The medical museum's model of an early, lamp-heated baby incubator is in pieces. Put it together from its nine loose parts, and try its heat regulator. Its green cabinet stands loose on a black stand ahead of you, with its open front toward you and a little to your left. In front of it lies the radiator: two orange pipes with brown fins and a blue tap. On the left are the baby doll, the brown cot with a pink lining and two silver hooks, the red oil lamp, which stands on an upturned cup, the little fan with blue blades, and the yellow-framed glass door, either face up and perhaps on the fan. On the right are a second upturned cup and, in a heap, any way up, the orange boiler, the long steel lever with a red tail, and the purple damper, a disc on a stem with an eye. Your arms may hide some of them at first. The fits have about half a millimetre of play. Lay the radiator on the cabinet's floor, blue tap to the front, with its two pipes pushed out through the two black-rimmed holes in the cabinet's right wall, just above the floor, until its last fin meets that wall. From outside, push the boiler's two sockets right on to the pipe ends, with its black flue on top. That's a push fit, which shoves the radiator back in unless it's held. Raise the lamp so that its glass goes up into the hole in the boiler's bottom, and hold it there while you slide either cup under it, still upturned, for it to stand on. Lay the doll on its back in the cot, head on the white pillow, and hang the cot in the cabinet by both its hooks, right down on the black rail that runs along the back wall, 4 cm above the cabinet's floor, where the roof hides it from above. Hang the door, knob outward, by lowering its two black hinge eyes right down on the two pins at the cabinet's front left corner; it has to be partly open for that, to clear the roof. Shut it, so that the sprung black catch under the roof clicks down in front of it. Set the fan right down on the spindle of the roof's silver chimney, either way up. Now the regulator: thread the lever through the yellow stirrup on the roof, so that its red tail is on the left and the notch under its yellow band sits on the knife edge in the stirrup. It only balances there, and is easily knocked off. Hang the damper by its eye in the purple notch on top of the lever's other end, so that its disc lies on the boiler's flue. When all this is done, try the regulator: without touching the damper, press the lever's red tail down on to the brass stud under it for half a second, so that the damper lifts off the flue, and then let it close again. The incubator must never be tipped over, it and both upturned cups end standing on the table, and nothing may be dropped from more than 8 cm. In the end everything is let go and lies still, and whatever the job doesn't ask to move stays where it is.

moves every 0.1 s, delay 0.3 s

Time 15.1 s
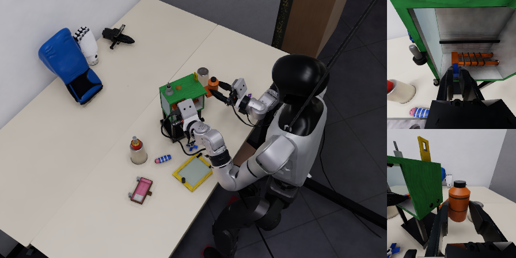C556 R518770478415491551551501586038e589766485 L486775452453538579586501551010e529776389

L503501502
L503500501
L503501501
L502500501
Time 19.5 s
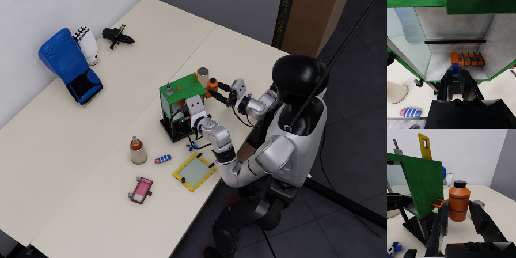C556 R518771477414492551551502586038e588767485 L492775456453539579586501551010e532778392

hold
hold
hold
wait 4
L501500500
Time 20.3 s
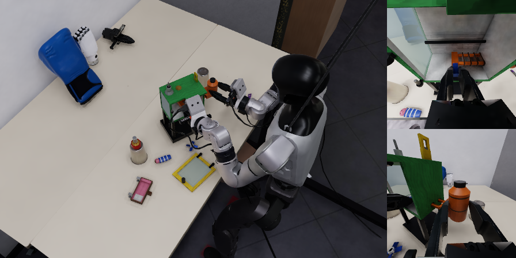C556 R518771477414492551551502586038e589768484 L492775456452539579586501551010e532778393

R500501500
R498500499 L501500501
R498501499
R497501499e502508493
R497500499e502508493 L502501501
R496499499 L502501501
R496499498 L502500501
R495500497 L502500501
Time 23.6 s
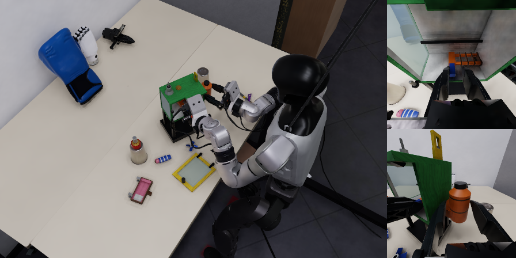C556 R512771474414492550550502587047e587773479 L493775457453539579586501550023e532778392

R500502501 L498499498
R509502495500499499500 L505498485
R518502489501497499500 L512496472
R516501489501496500500 L511497476
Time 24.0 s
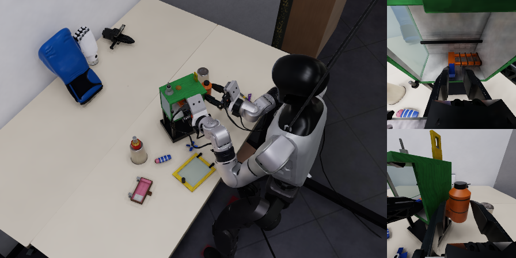C556 R512771475414492550550503587047e587773479 L493775457453539579586501550024e532778392

R516499487501495501500 L512496475
R519500485500495501500 L515497471
R516500487500496501500 L512499475
R514503505498498498500e519496503 L496500480500496501500
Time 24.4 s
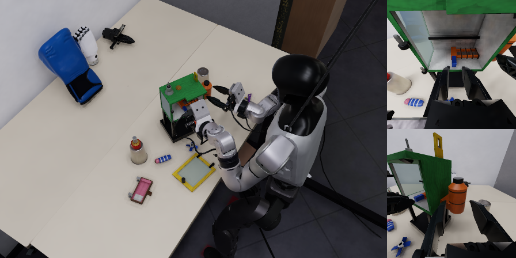C556 R516772472412493547547501588047e591773479 L496773450452538579585501552024e534779389

R514508522496500495500e525488509 L481504482501491502500
R517511533494501493500 L474505479502488502500e503498472
R511512534493500493500 L470504478503486503500e503497472
R507515535493499492500 L472503480504487503500
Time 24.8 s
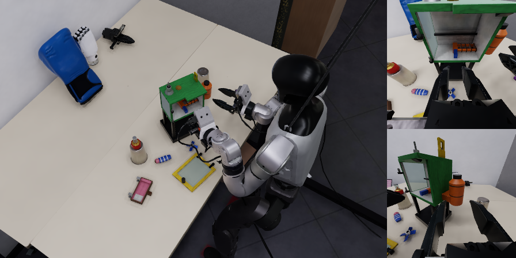C556 R522773472411495544544501590047e596772480 L498772442450537578584501554024e536780384

R505517536494499492500 L472503482505487502500
R502520537495499491500 L471504482503486503507
R498522537495499491500 L470505482502485504507
R496523537495498491500 L471506483502486504505
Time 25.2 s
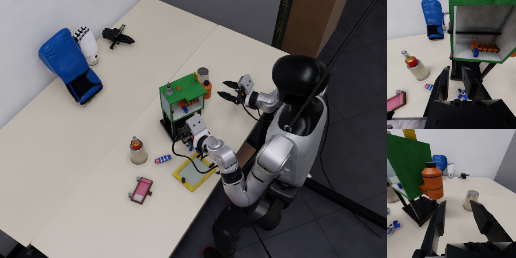C556 R526778484410507544544501590047e604764485 L489774435438533571575502566024e538780377

R492521538496498491517 L471508485503485504510
R489519538497498491517 L469509486503483504509
R490514530498499493510 L476508489502486503505
R491512525498500494519 L476508490501487503511
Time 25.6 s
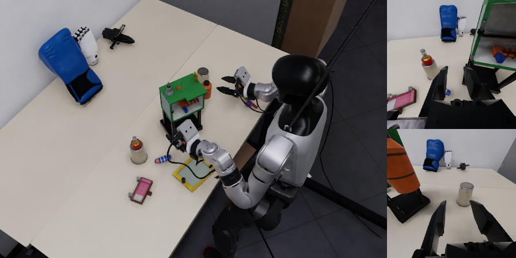C556 R525786495410520540541502591051e606759488 L479775430426527561564502577032e540780376

R490508520499500496518 L477506491502487504510
R490507518499500497510 L477506491502487503506
R494504514 L485504493501492502500
R498501509 L488503494500494502510
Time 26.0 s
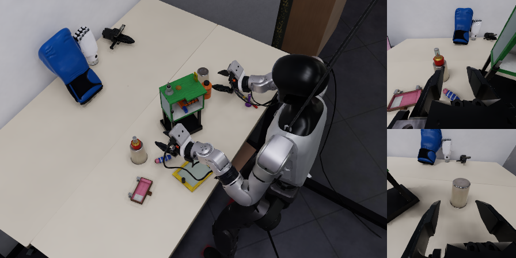C556 R521791504411528536538502592075e603757490 L470777427416523548550501587046e540781379

R499498506 L488503494500494502510
R499496505 L488503494500493502506
R499496505 L489503495500494502500
R499496504 L490502495500494502500
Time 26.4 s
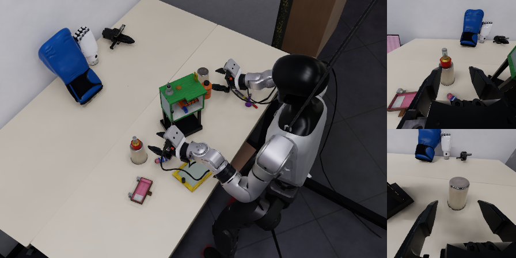C556 R519793507412531535537501593080e600758490 L465779425411520540541500591055e540781381

R500497504 L491501495501495502500
R500498503 L491501495501495502500
R500499502 L493501496500496502500
L495500497500497502500
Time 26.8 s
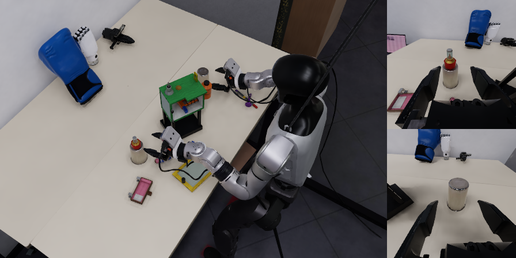C556 R519792508412530536538502593080e600758490 L461780424408518534535499594058e539781383

L498500498
hold
hold
hold
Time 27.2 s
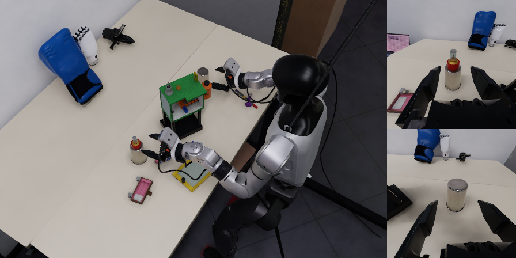C556 R519792508412530536538501592080e600758490 L459780424406517531531499595058e539781385

hold
hold
hold
hold
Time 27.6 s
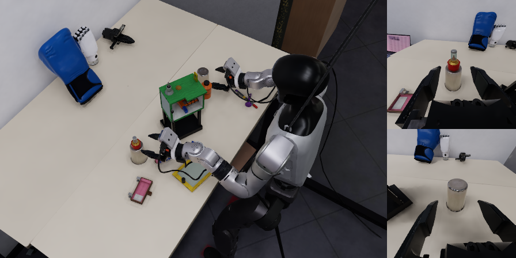C556 R519792508412530536538501592080e600758490 L459780423406516530531499595058e539781385

R491506504 L488507502499498500500
R483512508 L477513505498497500500
R486512506 L480512505499497500500
R488515506501500497500 L481510504
R486514505 L480505505
R487512503 L482503505
